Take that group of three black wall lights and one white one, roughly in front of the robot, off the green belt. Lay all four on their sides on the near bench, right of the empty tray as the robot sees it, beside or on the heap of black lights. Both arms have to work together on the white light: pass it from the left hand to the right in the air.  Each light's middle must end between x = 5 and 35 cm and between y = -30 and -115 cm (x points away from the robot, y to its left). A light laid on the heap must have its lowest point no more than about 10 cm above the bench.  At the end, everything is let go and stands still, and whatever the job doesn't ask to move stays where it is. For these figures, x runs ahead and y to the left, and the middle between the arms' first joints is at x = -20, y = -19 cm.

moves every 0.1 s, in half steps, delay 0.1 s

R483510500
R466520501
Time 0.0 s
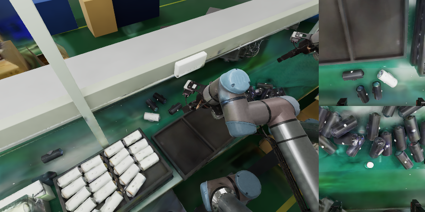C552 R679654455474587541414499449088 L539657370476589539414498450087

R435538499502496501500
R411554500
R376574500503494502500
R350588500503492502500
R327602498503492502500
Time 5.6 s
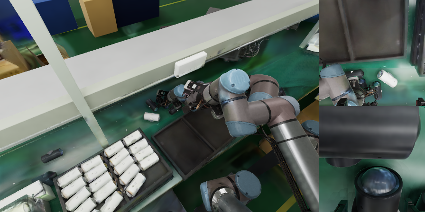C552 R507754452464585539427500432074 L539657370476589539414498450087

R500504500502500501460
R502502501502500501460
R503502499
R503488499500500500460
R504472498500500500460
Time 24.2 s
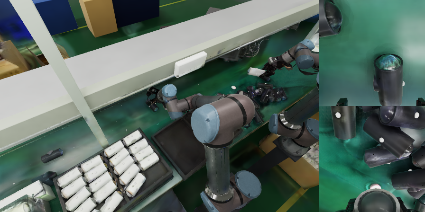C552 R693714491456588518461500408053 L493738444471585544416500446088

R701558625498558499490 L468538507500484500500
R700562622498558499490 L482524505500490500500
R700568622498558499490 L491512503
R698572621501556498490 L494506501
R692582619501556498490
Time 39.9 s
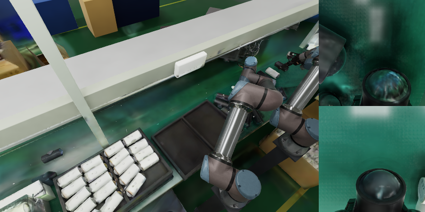C552 R772748550472585545415500447055 L696754511545585527448500585054

R511546502 L503502502501500498517
R504530501498502499523 L502502501500500500512
R503520499498502499523
R501514498498502499523
R500512500500500500523
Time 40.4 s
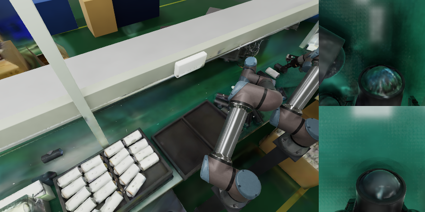C552 R774753551472585545415500448055 L696754511545585527448500585071

R498510499500500500523
R497510498499500502509
R497508498
R497506498
R498504499
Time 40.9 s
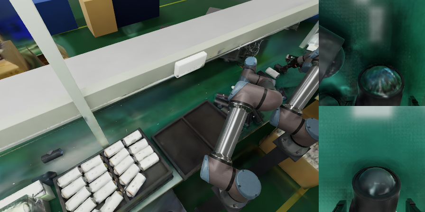C552 R774754551473585546415500448077 L696754511545585527448500585071

hold
hold
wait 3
R502478501 L500478500
R502458501 L500458500
R505422496 L503424495
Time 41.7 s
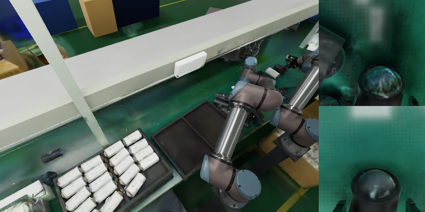C552 R774754550472585545415499448077 L696754511545585527448501585071

R509390494 L507390493
R515374481501500498511 L514374480501500498517
R523366470501500498511 L520368470501500498517
R527386460501500498511 L525388459501500498517
R532408454501500498511 L528412451500500500517
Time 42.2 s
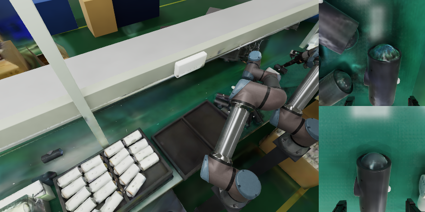C552 R775740548472585545415499448080 L698739509545585527448501585078

R526438462501500498506 L521440461
R516462472 L515464474
R510480482 L508478484
R504488491 L505488493
R503492495 L502492497
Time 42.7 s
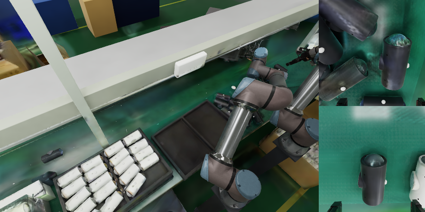C552 R778731543472585545415500448088 L701731504545585527448501585088

R502494497 L501494498
R501496498
hold
hold
hold
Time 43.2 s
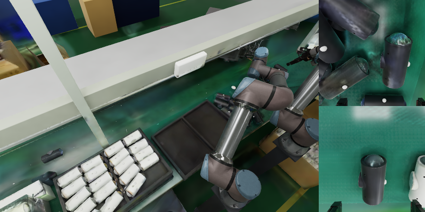C552 R778730543472585545415500448088 L701730504545585527448501585088

hold
hold
hold
hold
hold
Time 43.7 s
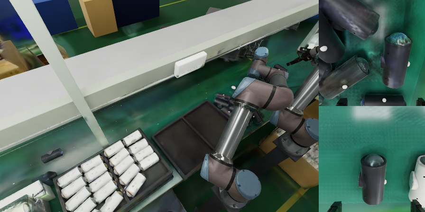C552 R778730543473585545415500448088 L701730504545585527448500585088

hold
hold
hold
hold
hold
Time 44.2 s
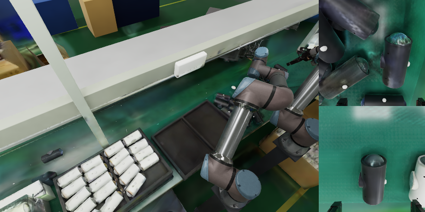C552 R778730543473585545415500448088 L701730504545585527448500585088

hold
hold
hold
hold
hold
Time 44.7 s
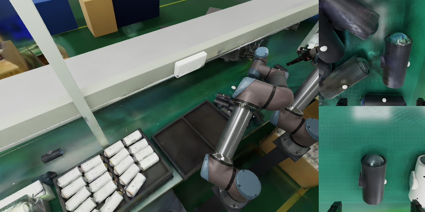C552 R778730543473585545415500448088 L701730504545585527448500585088

done
